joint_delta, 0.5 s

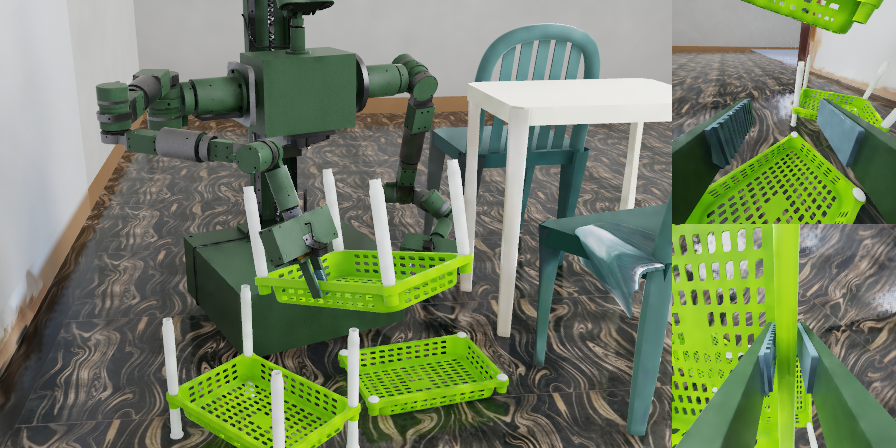R joints -1 60 0 -69 83 65 21, 676 -281 471, 37 19 -91, 35 -94 -5, 17. L joints -70 -86 113 -121 -45 37 48, 426 126 317, 63 -74 -23, -76 -65 3, 60. Camera 1907 -905 1111, -83 44 -34, 47 88 0

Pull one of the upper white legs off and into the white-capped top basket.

R500500500500500500500483 L387508587478459576506499
